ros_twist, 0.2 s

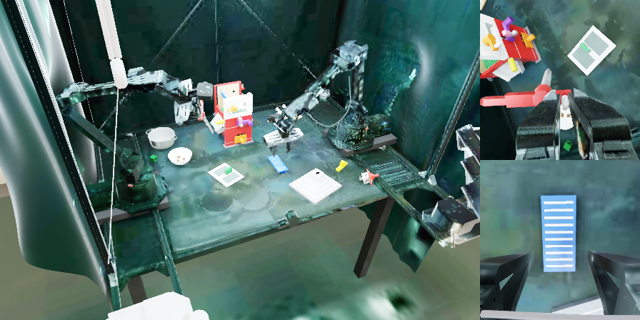R -33 -99 79, 23 0 -97, -3 -100 0, 54. L -12 225 316, 22 -57 -79, -81 34 -47, 7. Camera -1021 484 936, 73 -30 -62, -38 -93 0

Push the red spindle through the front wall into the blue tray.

right_twist: {linear: {x: 0.007, y: -0.002, z: -0.027}, angular: {x: 0.00, y: 0.00, z: 0.00}}
right_gripper: {position: 0.055}
left_twist: {linear: {x: -0.002, y: 0.012, z: -0.018}, angular: {x: -0.05, y: -0.05, z: -0.11}}
left_gripper: {position: 0.000}
